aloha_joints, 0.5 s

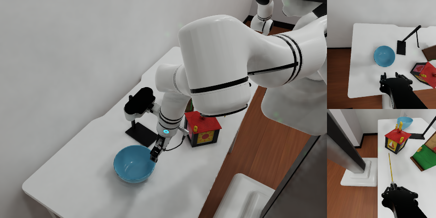R joints 57 89 -76 60 -98 -65 -1, 210 -280 62, -1 50 -86, 100 1 0, 10. L joints -42 -47 155 111 -71 -43 -57, 295 295 186, 20 -7 -98, 0 -100 7, 43. Camera 53 686 799, 37 -63 -68, -85 -52 1
[-0.725, -0.821, 2.709, 1.940, -1.246, -0.750, -0.992, 0.69, 0.990, 1.545, -1.325, 1.042, -1.707, -1.137, -0.022, 0.16]

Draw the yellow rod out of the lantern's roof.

[-0.725, -0.821, 2.709, 1.940, -1.246, -0.750, -0.992, 0.70, 0.806, 1.629, -1.321, 0.816, -1.694, -1.108, 0.018, 0.00]
